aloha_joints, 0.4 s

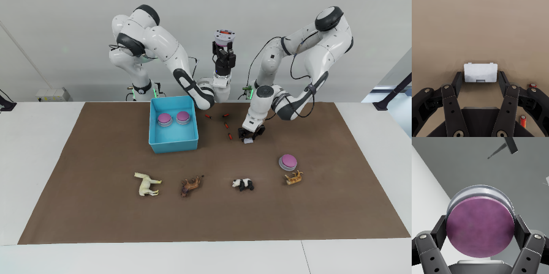R joints 17 34 44 -123 144 35 -146, 260 76 480, 3 -6 100, 86 51 0, 79. L joints 62 45 -86 -139 58 125 -71, 437 239 11, 0 -1 -100, 16 -99 1, 62. Camera 1052 -27 891, -58 3 -81, 2 100 2
[1.082, 0.784, -1.509, -2.417, 1.015, 2.179, -1.237, 0.71, 0.303, 0.592, 0.761, -2.155, 2.513, 0.605, -2.554, 0.90]

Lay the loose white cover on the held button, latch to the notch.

[1.073, 0.778, -1.506, -2.414, 1.017, 2.176, -1.242, 0.70, 0.303, 0.592, 0.761, -2.155, 2.513, 0.605, -2.554, 0.45]
